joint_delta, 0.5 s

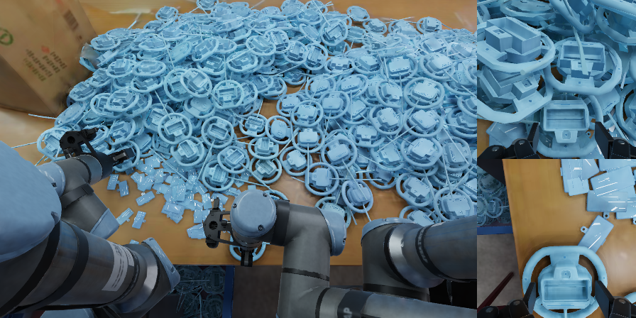R joints -11 -83 -145 -43 90 -6, 189 -24 28, 0 0 -100, 100 -9 0, 70. L joints -48 -93 -157 8 66 12, 431 363 50, 59 -2 -81, 31 -92 26, 67. Camera 78 -1 750, 45 0 -89, 0 -100 0

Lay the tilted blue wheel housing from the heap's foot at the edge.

R500500500500500500499 L498473504524496496501
